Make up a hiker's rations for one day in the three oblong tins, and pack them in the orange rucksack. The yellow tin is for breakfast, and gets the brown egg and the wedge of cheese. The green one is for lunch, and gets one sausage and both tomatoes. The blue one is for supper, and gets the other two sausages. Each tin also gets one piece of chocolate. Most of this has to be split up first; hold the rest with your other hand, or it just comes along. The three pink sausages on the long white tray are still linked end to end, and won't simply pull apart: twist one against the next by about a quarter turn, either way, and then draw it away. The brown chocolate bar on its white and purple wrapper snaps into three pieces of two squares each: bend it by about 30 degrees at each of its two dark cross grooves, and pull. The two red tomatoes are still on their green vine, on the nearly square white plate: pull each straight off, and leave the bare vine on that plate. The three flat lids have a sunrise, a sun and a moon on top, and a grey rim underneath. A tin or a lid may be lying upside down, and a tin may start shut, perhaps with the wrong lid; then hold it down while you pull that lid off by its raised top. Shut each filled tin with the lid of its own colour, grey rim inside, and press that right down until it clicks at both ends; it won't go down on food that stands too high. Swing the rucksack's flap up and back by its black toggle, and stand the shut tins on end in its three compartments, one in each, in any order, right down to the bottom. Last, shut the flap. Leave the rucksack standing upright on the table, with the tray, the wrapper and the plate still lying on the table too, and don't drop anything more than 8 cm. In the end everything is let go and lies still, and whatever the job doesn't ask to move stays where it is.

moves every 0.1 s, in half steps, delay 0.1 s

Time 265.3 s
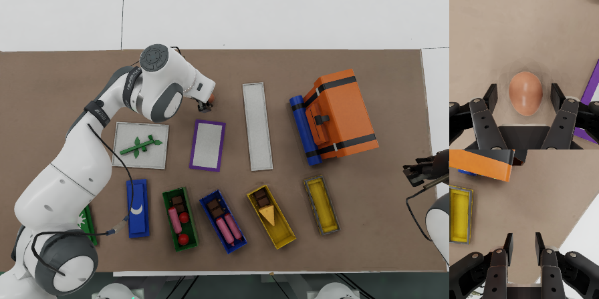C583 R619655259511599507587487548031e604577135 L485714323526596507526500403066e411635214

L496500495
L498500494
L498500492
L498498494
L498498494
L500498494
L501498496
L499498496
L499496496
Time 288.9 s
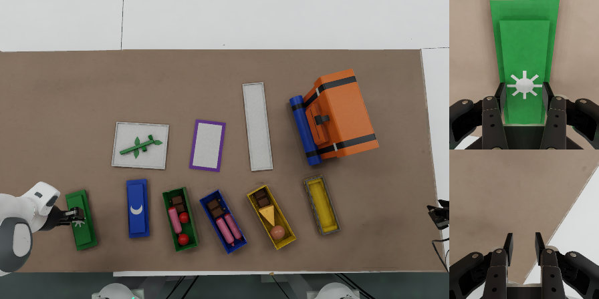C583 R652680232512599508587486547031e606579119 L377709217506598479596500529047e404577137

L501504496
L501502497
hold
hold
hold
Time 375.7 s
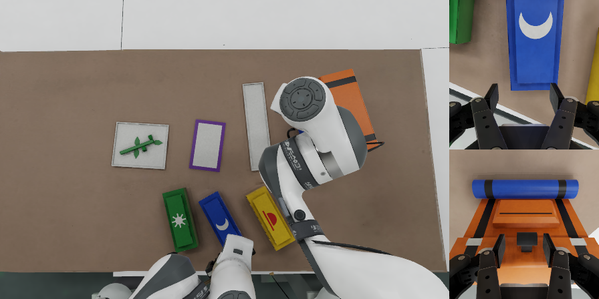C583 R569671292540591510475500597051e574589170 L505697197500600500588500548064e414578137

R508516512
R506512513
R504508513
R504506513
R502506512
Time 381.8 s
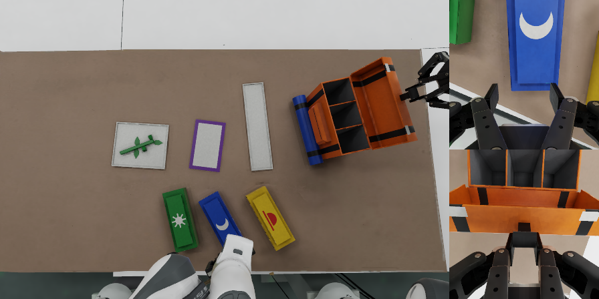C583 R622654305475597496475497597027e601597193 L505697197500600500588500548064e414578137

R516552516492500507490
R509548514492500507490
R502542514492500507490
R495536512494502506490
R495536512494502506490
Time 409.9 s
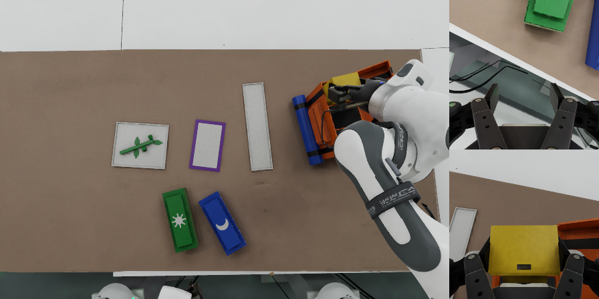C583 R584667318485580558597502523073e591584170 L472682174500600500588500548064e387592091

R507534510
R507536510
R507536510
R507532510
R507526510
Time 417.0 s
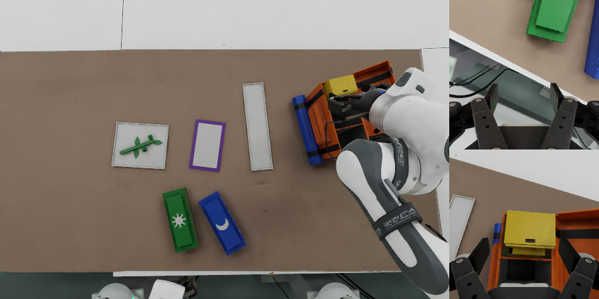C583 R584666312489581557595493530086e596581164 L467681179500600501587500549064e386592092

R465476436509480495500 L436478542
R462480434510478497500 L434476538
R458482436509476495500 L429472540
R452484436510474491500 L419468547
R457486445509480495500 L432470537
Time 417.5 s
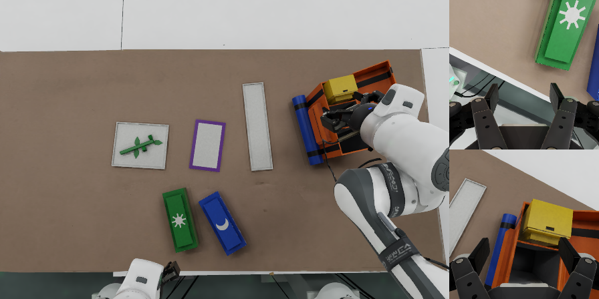C583 R578664303488581558588482543086e602579158 L456678189500600499587501549064e387591093

R458488446511478494500 L432468537
R461488445512476492500 L429464540
R460490441511474490500 L422460546
R467488450508480493500 L436462535
R467488450510480493500 L436462537
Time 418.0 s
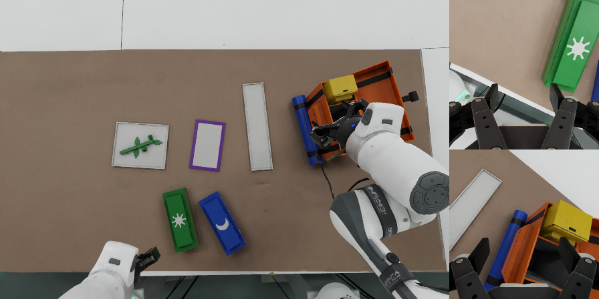C583 R571665296487579559579472555086e606578153 L444675199500600500587500550064e389591093

R464488448511478490500 L433464540
R461490443511474488500 L427462547
R467490450508480493500 L441468538
R467490450508480493500 L439468540
R467488450511478490500 L439470545
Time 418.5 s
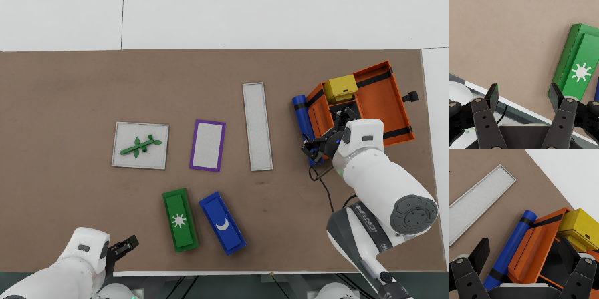C583 R564666289487579561567462564086e608577149 L432670207500600502587499550064e390590094

R461490445511474488500 L431468554
R470490451510480493500 L445472543
R468490452510480493500 L441472546
R467490450511478490500 L438470549
R463492445511476488500 L432466556
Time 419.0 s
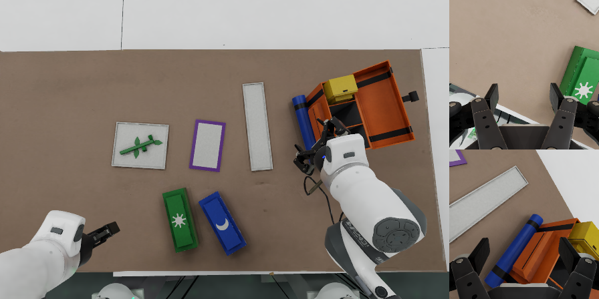C583 R557667283486577562554453570086e608577146 L421667216500600502587499550064e392587098

R470492453508480491500 L445470543
R470492451510480491500 L443470546
R468492452511478488500 L438470547
R464494446510476486500 L429466554
R470492453508482491500 L443470544
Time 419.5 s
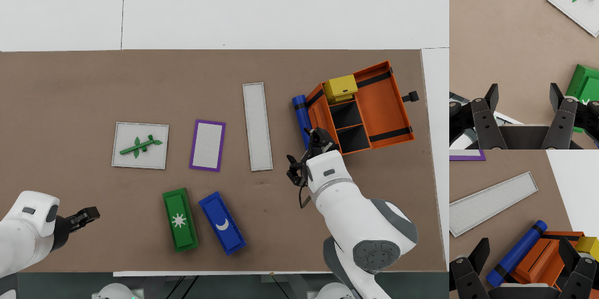C583 R551668277486576564537445574086e608577144 L410663225500600502587499550064e394584105

R470492451510480491500 L441470546
R470492451511478488500 L440470549
R466494446512476486500 L431466554
R473492454510482491500 L446470541
R464494446510478486500 L444470541
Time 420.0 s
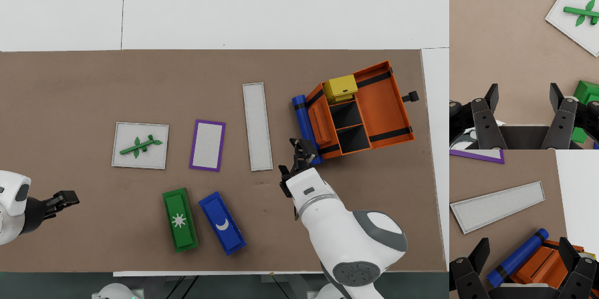C583 R543670270485575565520438576086e608577142 L399660235500600502587499550064e394581113

R457498438512470479500 L445470543
R445502427515466474500 L458474532
R441504420515464470500 L473478519
R443504420515464468500 L487484506
R443504422517464467500 L496486499
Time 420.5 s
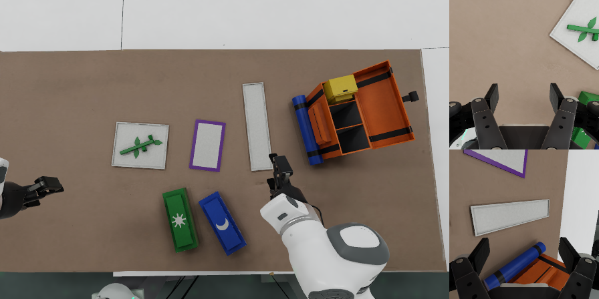C583 R532673260483573567494432573086e606577140 L391657241500600501586499550064e395579120

R444504424517462467500e497500463 L496484495
R442506424518462465500 L496484495
R443506426517462463500 L496486495
R446508429519462462500 L499490496
R446510429519462462500 L501496497
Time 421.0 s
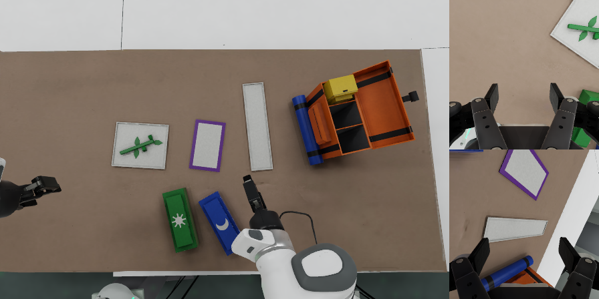C583 R519676247482570569462430561086e603577137 L390656241500600500587500549064e395579121

R442512430517460461500 L504500499
R437516430517460461500 L504500499
R436520432516460459500 L504502499
R434526433516462459500
R430532434516462459500
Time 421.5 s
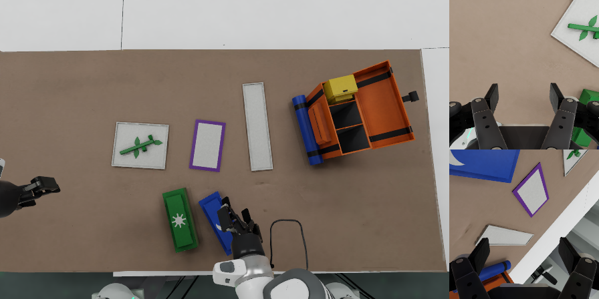C583 R507679235481567572434437541086e601577136 L390655241500600500588500548064e395579121

R427534437516462459500
R422532441516462459500
R419532444516462457500
R415532445516462457500
R415534445516462457500
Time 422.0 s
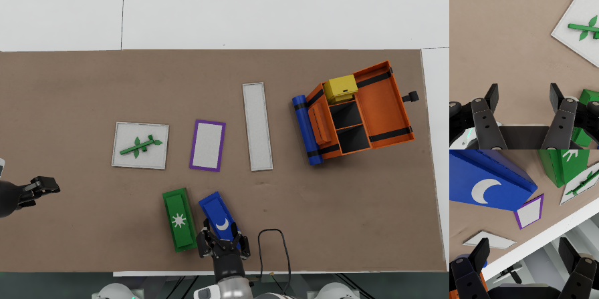C583 R496684222481564575413454517086e595577138 L390655241500600500588500548064e395579121

R415538443516462457500
R415542443514464458500
R415544443514464458500
R433534461509474470500
R438538465508476474500
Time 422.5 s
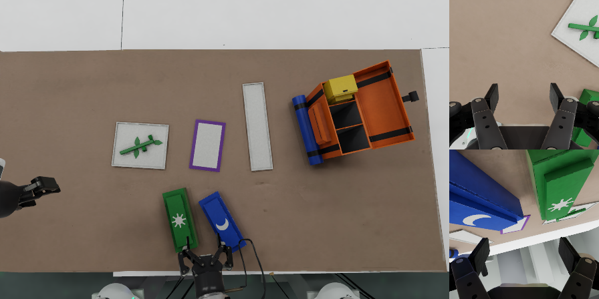C583 R483691211481561577403477494086e586578143 L390655241500600500588500548064e395579121

R444540470509480476500
R448540468509480476500
R450538468506484479500
R455534470505486484500
R461528477504488486500
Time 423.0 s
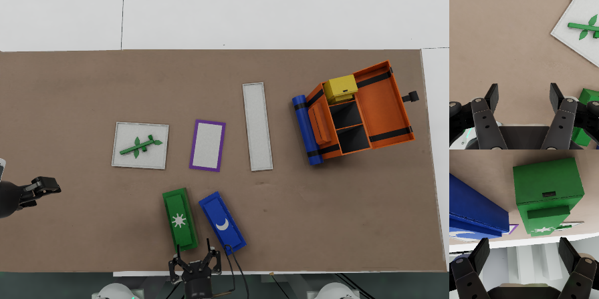C583 R475697205480560578402491482086e577581147 L391656241500600500588500548064e395579121

R467524481503490489500
R470520485503492489500
R472518486503492491500
R474518485503492491500
R474518485501492491500
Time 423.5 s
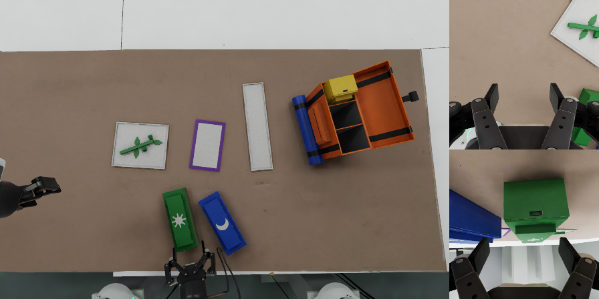C583 R472701203480559578402496478086e573583150 L391656241500600500588500548064e395579121

R477516486502492493500
R480512490502494493500
R485508492503496495500
R485506492
R487504494
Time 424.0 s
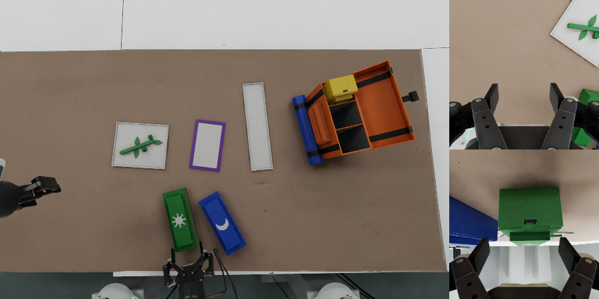C583 R470702201480559578403499477086e571584151 L391656241500600500588500548064e395579121

R487504494
R490504495
R492504496
R496502499
hold
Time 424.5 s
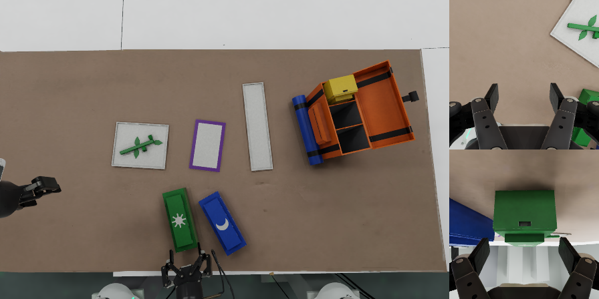C583 R469703201480559578403500475086e569585151 L391656241500600500588500548064e395579121

hold
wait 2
R503506501
R503512503498498501500
R503526503
R506536504
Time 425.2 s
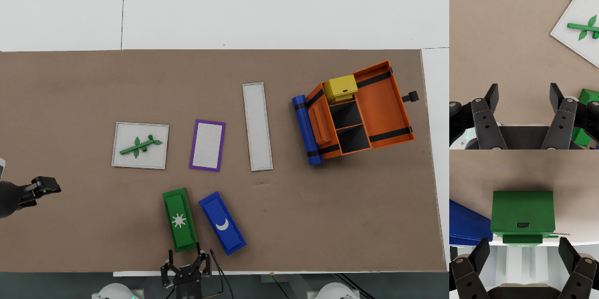C583 R468703201479558578403501474086e569585152 L391656241500600500588500548064e395579121

R506534504
R506534504
R504530505
R504526505
R502526506
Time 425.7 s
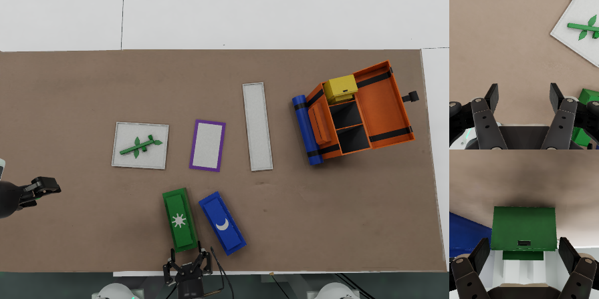C583 R468709200479559578404502473086e566587153 L391655241500600500588500548064e395579121

R502524506
R502524506
R502524506
R500518506
R500512506
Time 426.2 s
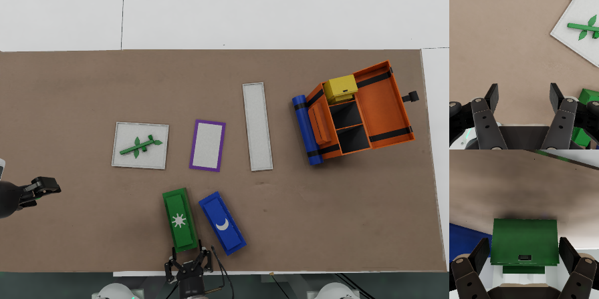C583 R469712200479559578404502473086e564588155 L391655241500600500588500548064e395579121

R499508504
R501504504
R501504504
R503504503
hold
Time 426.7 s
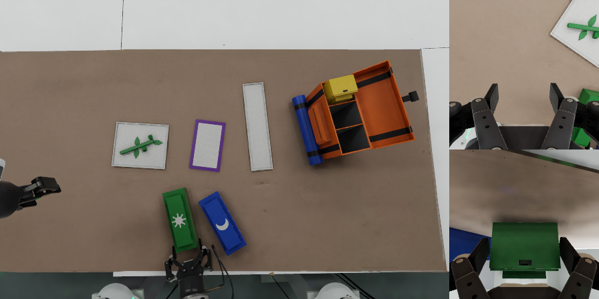C583 R469713201479559578403501474086e564589155 L391655241500600500588500548064e395579121

hold
hold
hold
hold
hold
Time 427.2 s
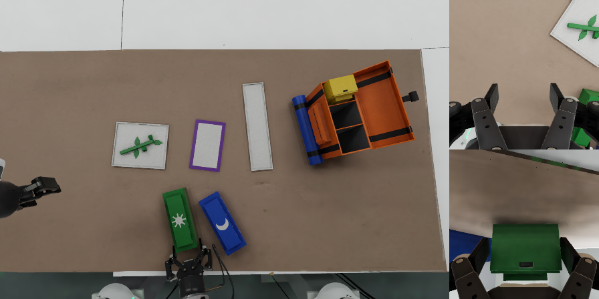C583 R469714201479559578403500474086e563589155 L391655241500600500588500548064e395579121

hold
hold
R500500500500500500460
R500500500500500500460
R500500500500500500460
R500500500500500500460
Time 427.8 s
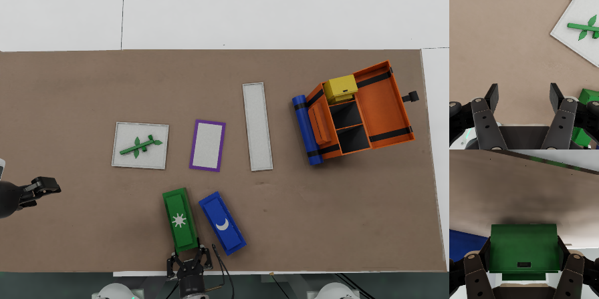C583 R469714201479559578403500474073e563589155 L391655241500600500588500548064e395579121

R500500500500500500460
R500500500500500500460
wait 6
R501490502493500498490
R499482504488500495490
R497460509474500492490
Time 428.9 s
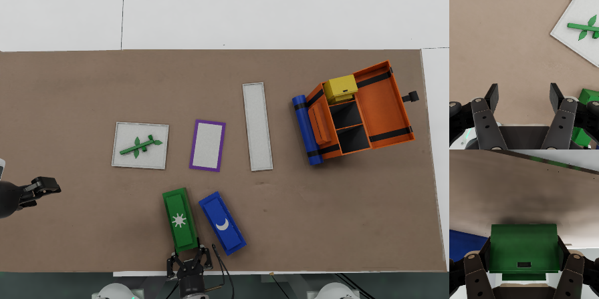C583 R468714201479559578403500474073e564588155 L391655241500600500588500548064e395579121

R499438515460500488490
R497414524451500486490
R499396530450498487490
R496394533450502489490
R491400530453506492490
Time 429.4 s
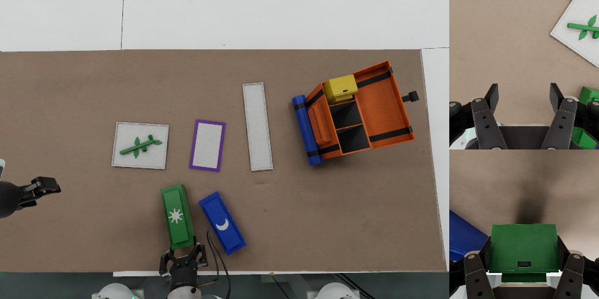C583 R467706204486580558403501475073e571585155 L391655241500600500588500548064e395579121

R480410530456514493490
R467418527456520495490
R461424527456524495490
R454430527456528495490
R448436527455528496490
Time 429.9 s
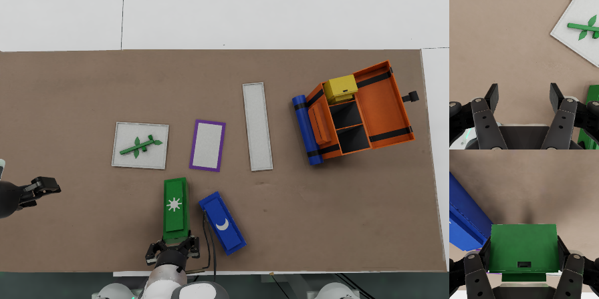C583 R465691211495594535401498489073e574584157 L391655241500600500588500548064e395579121

R444440529453530496490
R445436530454534500490
R448428529457536503490
R455418529463540508490
R461410527467544509490
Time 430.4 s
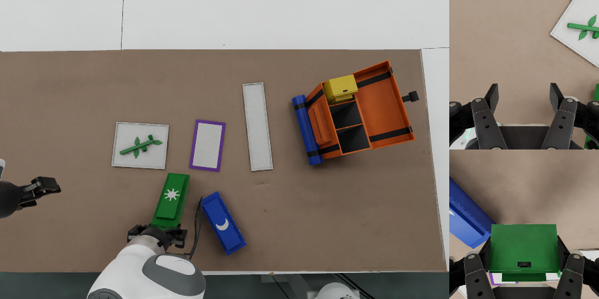C583 R459681219501599513401500513073e568589165 L391655241500600500588500548064e395579121

R466404524471548509490
R469400522471550509490
R481404527472550511490
R493408532472550511490
R512422538475548512490
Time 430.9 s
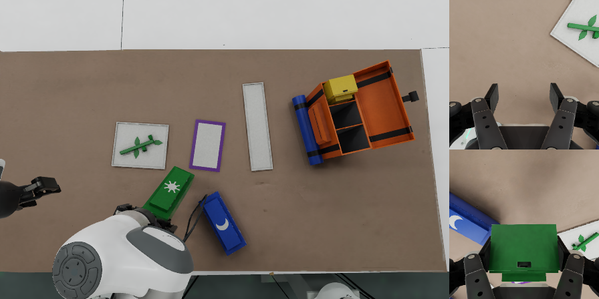C583 R456666228499600501410499544073e564594171 L391655241500600500588500548064e395579121

R525434538479542513490
R531446530481536512490
R521460508484522509490
R520460498486518509490
R520460489488516508490
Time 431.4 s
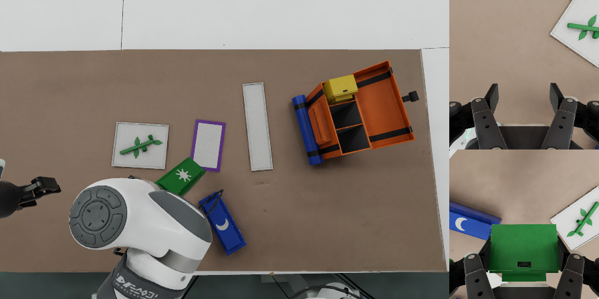C583 R461659239492600495424498565073e566595175 L391655241500600500588500548064e395579121

R520456489490514507490
R522456491490512507490
R522458489490510507490
R520460485490510507490
R520462483489508506490
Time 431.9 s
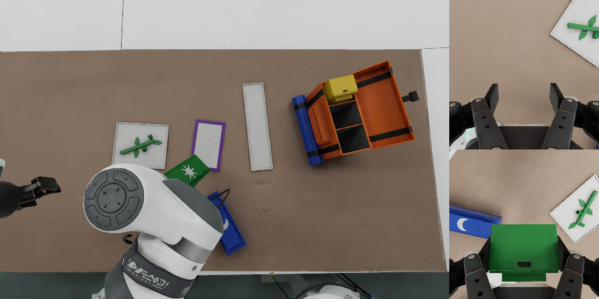C583 R464657243490599493431498572073e568595176 L391655241500600500588500548064e395579121

R519464481491508505490
R519464479491508505490
R515466476491504505490
R512468471491502505490
R509470470491500505490
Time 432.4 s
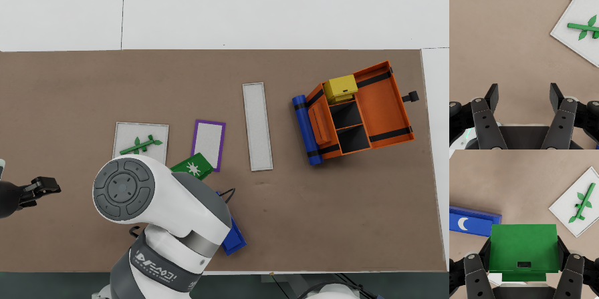C583 R466655245489599493435498576073e569594176 L391655241500600500588500548064e395579121

R509472468491500505490
R509472468491498505490
R509472468491498505490
R510474474495498504490
R508484480
R506494487
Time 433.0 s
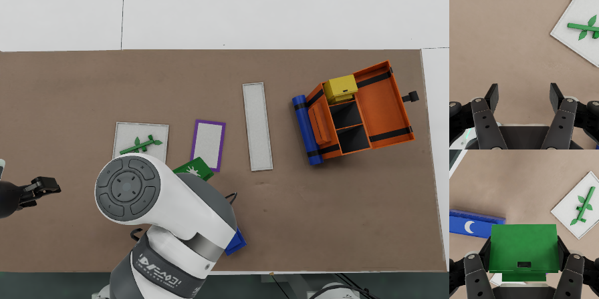C583 R466652242486599490436499577073e570593175 L391655241500600500588500548064e395579121

R502504493
R499508498
R495506504
R493502504
R491500505
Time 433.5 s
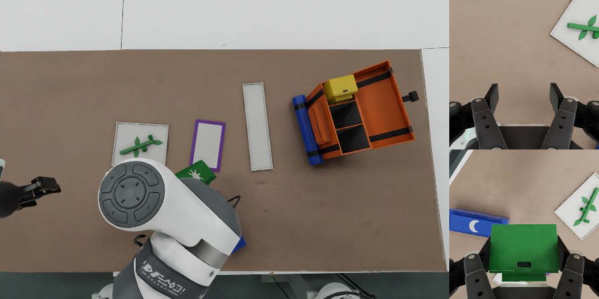C583 R468652240487599490435500576073e571591173 L391655241500600500588500548064e395579121

R491498505
R491500505
R493500504
R495500504
R495500504
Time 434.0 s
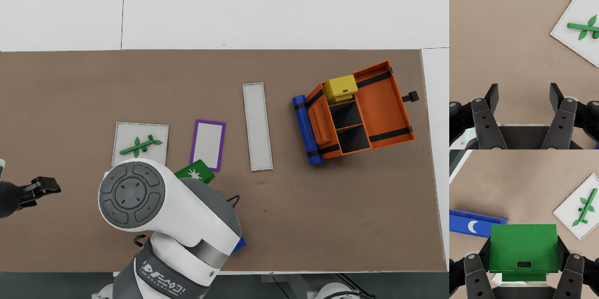C583 R467651241486599490435499576073e572591173 L391655241500600500588500548064e395579121

R497502503
R497502503
R497502503
R497502503
R497502503
R497500503
hold
R499498503
R517486522497512503490
R538474538496526506490
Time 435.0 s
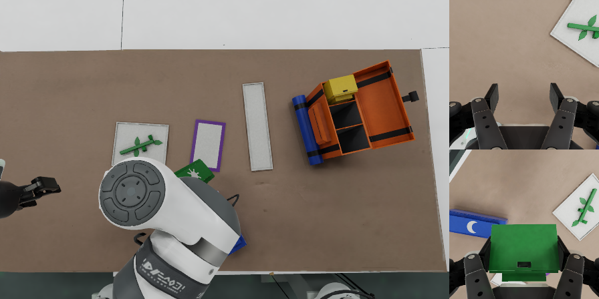C583 R467652241486598490435499576073e572592174 L391655241500600500588500548064e395579121

R546470544494532506490
R560466550494538506490
R569460545494540506490
R569460537496538506490
R576458532497540505490
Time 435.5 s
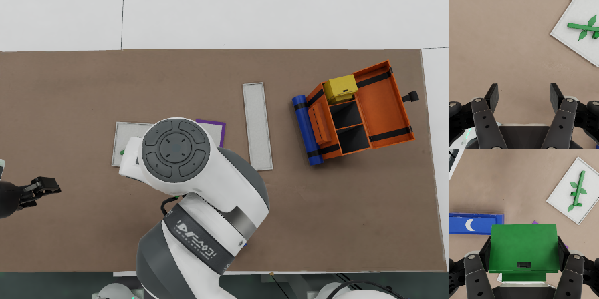C583 R475648252479597489450499586073e575591176 L391655241500600500588500548064e395579121

R583460528497540505490
R588464524497542505490
R594466524499542504490
R596468524499542504490
R598468523500542506490
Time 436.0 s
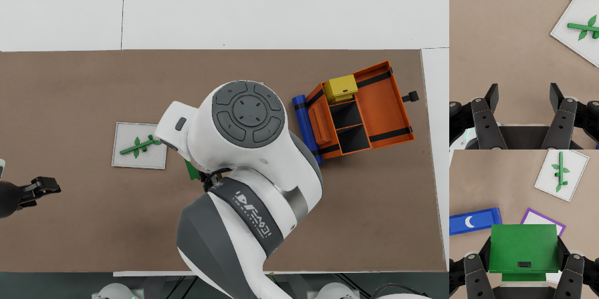C583 R487640262472596493470499595073e581588174 L391655241500600500588500548064e395579121

R598468523498542507490
R598468523498544507490
R595468522498544507490
R593468522498542507490
R593468522499542509490
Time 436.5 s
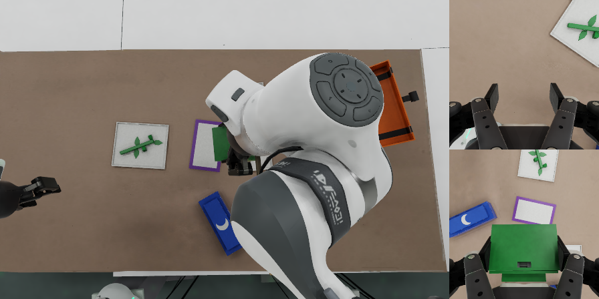C583 R503633271466594499493498600073e587584169 L391655241500600500588500548064e395579121

R591468523499542509490
R593470522499544509490
R595472520499544509490
R592474517499544509490
R593478516501544508490
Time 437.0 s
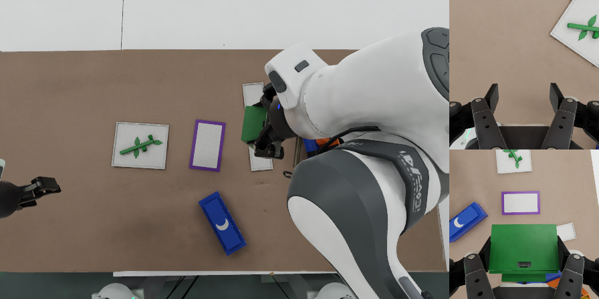C583 R518627280462592508517499599073e592582166 L391655241500600500588500548064e395579121

R595482514501544508490
R589488509501542508490
R593490508503542510490
R595492507503544510490
R590492505503542510490
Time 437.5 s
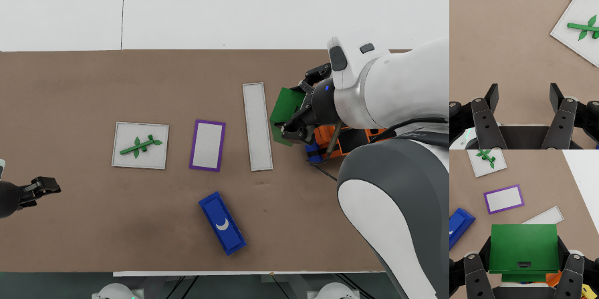C583 R534624288462590519540498592073e595580162 L391655241500600500588500548064e395579121

R594492503503544510490
R594490505503544510490
R589490503503542510490
R592490504503542510490
R594492505503544510490
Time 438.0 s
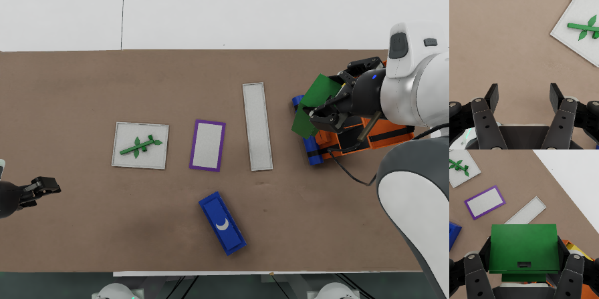C583 R549622294464588530561498579073e598579158 L391655241500600500588500548064e395579121

R590492505502542508490
R594494505506544504490
R596496505509548501490
R578498496508540499490
R576504488511542494490
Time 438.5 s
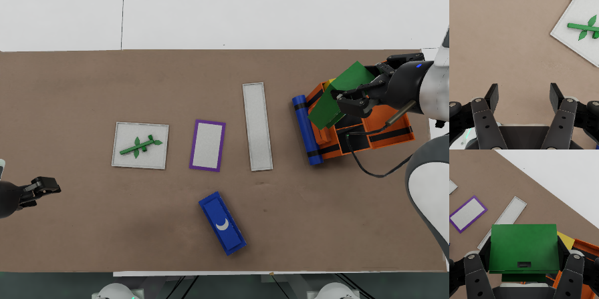C583 R564621300469585542579499562073e600578155 L391655241500600500588500548064e395579121

R572506483511542490490
R563506480511536490490
R557506475511534490490
R553506475511530490490
R549506476511530490490
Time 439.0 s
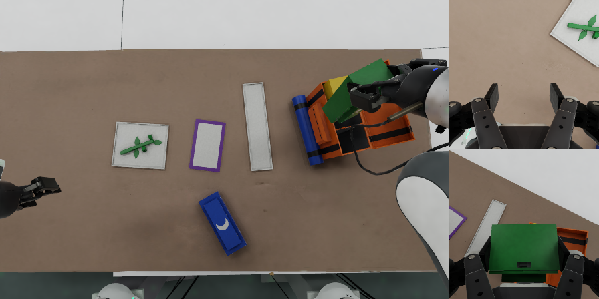C583 R574622302482583552590492543073e600578151 L391655241500600500588500548064e395579121

R545504475511526490490
R536502474508520493490
R534500474508518493490
R534500476508518493490
R537500478510520491490
